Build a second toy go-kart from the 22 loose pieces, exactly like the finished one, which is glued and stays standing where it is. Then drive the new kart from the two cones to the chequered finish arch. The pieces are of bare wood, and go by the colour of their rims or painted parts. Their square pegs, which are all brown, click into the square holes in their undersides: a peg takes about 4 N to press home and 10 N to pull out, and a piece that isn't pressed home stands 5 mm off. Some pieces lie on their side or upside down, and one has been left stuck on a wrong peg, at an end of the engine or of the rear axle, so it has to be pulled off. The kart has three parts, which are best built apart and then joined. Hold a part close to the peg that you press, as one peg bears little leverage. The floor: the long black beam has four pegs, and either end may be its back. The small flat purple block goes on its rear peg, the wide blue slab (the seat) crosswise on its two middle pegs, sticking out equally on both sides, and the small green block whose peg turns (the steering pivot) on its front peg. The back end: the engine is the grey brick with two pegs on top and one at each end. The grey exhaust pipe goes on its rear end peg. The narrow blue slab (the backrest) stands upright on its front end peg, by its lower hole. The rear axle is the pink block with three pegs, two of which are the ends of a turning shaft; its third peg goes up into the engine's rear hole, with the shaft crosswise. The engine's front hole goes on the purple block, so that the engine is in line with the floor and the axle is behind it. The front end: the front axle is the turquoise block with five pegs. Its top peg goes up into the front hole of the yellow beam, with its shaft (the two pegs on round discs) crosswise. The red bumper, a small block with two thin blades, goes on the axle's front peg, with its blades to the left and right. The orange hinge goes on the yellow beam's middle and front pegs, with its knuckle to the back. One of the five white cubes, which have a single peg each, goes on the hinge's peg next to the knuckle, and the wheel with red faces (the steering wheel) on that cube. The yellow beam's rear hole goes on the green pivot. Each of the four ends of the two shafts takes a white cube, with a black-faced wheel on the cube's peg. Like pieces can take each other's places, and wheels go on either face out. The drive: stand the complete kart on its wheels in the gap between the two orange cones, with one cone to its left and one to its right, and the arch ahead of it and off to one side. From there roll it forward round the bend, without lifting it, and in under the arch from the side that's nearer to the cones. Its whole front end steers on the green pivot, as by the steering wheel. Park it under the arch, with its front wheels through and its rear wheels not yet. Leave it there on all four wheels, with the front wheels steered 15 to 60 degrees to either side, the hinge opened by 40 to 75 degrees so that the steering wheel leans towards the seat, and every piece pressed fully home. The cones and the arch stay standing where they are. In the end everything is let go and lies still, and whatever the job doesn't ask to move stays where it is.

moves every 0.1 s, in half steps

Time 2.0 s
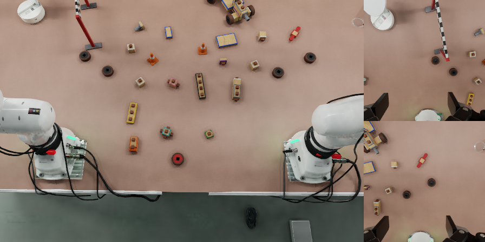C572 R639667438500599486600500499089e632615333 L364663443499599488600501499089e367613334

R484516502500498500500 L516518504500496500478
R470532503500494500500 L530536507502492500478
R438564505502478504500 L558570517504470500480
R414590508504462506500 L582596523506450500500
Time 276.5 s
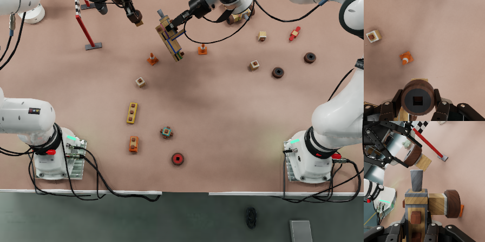C572 R483726421420553474527572564032e617638370 L453720432522597508467500594052e379614333

R482472514420534501490 L545346459506490478490
R482472516426530501490 L551352461506490478490
R482470516436524501490 L553372465504492480490
R482470516442520501490 L551390467502490482490
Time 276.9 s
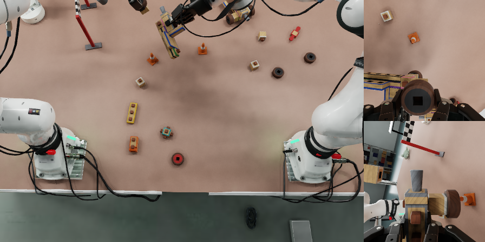C572 R483724424416546471536587533032e617641373 L461699429531594513462500593052e379613321

R482468516456514503490 L547422471500492484490
R482468516466510503490 L546448475498494488490
R484474510476506504490 L538488481498496490490
R484480504482502504490 L534518487496498492490
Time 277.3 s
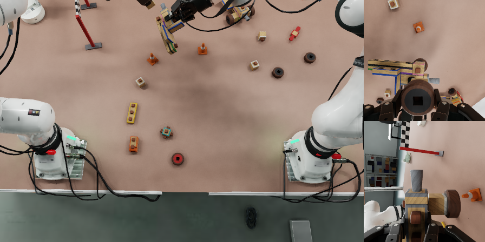C572 R483721426414542470538591520032e618642374 L467692427535593514460501592052e379612319

R486486500486500504490 L528530493498500494490
R486488498488500504490 L526536500498500494490
R486488498488500504490 L520530500
R486488498490500504490 L514520500
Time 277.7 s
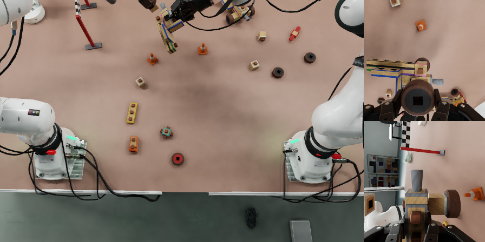C572 R482720426414541469537591517032e618642374 L469695427535593513460502592052e379613321

R488492500492500502490 L510510498
R490496502 L508504496
R492498500 L508502496
R496498500 L508502496
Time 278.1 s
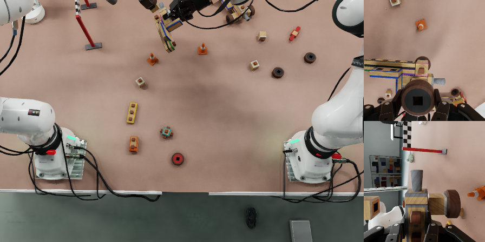C572 R481720426414539468536592514032e617643375 L470696427536593513460502592052e379613322

L506502496
L504504496
hold
hold
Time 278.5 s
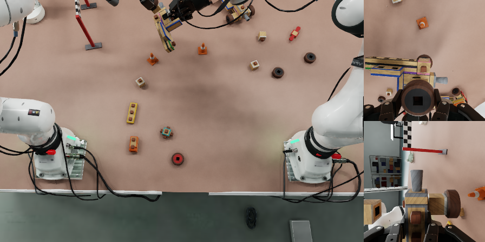C572 R481720426414539468536592514032e616643375 L471696426537592513460503591052e379613322

L496498500
L496496500
L496496500
L496496500
L496496500
L496496498
L498496498
L498496498
L498498498
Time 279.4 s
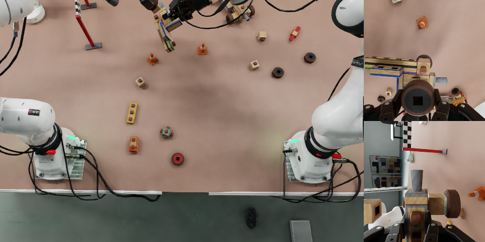C572 R481720426414539468536592514032e616643375 L471696427537592513459503591052e379613321

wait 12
R500502496
R500502498
R500502498
hold
hold
L492508498502502500490
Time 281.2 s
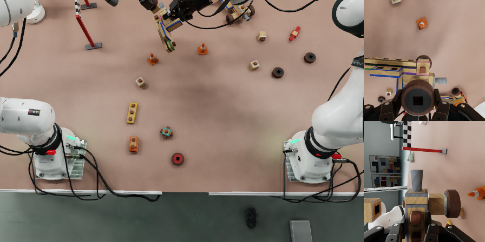C572 R481720426414539468536592514032e616643375 L471696426537592513460503592052e379613321

L484518496504506502490
L476528496506508502490
L472530499506508502490
L484532504506504500490
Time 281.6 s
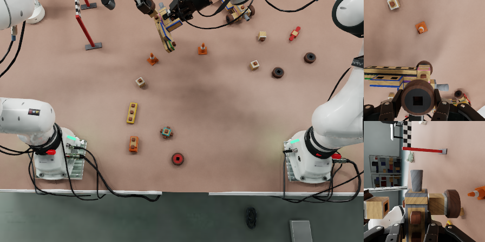C572 R481720426414539468536592514032e616643375 L468700425536592512464502593052e379613320

L496530510
L504526512
L512522512
L516520512
